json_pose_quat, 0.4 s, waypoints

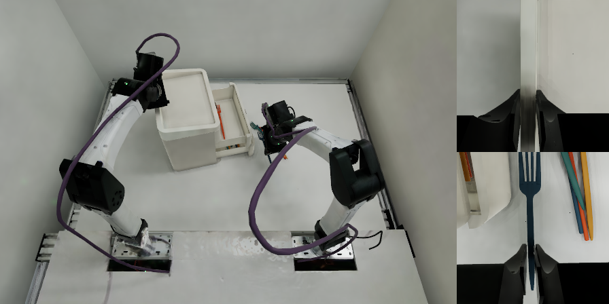R 337 -138 72, 36 22 -91, 24 -96 -13, 7. L 415 254 262, 69 18 -70, 25 -97 0, 15. Camera -175 12 950, 50 0 -87, 1 -100 0
{"right": {"position": [0.337, -0.138, 0.072], "rotation": [0.091, -0.971, -0.104, -0.197], "gripper": 0.007}, "left": {"position": [0.415, 0.254, 0.262], "rotation": [0.051, -0.915, -0.118, -0.383], "gripper": 0.015}}

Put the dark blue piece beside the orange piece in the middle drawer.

{"right": {"position": [0.440, -0.126, 0.176], "rotation": [0.190, -0.956, -0.080, -0.207], "gripper": 0.000}, "left": {"position": [0.416, 0.254, 0.256], "rotation": [0.051, -0.919, -0.118, -0.372], "gripper": 0.000}}
